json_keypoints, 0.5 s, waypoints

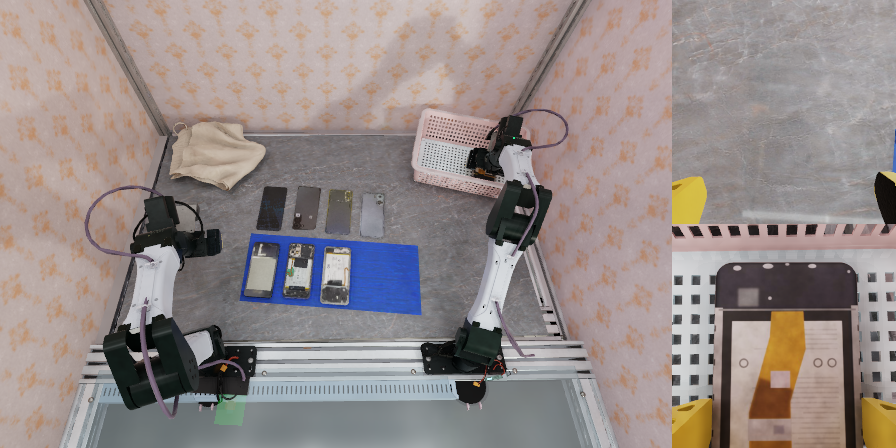R 579 -477 32, 47 -13 -87, -28 -96 0, 74. L 270 365 110, 49 4 -87, 9 -100 0, 86. Camera -166 27 945, 50 -2 -86, -1 -100 2
{"right": {"points": [522.9, -461.3, 136.9, 592.2, -432.1, 32.3, 566.3, -522.1, 31.9]}, "left": {"points": [211.4, 360.5, 214.4, 274.2, 312.5, 109.8, 265.2, 417.6, 109.4]}}

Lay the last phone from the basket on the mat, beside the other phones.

{"right": {"points": [514.4, -455.8, 198.9, 591.6, -437.8, 101.0, 570.5, -511.1, 100.6]}, "left": {"points": [211.5, 360.4, 214.3, 274.2, 312.7, 109.6, 265.2, 417.3, 109.2]}}
